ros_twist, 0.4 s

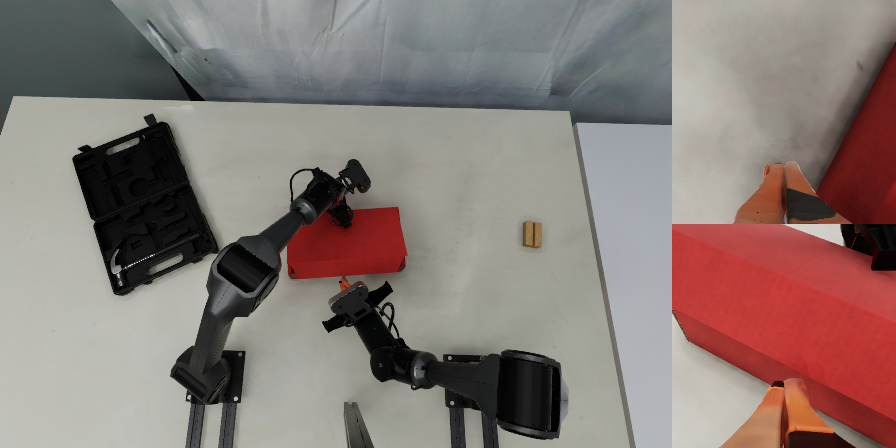R 194 4 95, 70 39 -60, 54 -84 8, 0. L 411 32 41, 13 -8 -99, -86 -51 -7, 0. Camera 60 22 971, 31 0 -95, 2 -100 0

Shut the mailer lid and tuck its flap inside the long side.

right_twist: {linear: {x: 0.001, y: -0.002, z: -0.001}, angular: {x: 0.00, y: 0.00, z: -0.02}}
right_gripper: {position: 0.000}
left_twist: {linear: {x: -0.006, y: 0.000, z: -0.003}, angular: {x: 0.00, y: 0.00, z: 0.00}}
left_gripper: {position: 0.000}
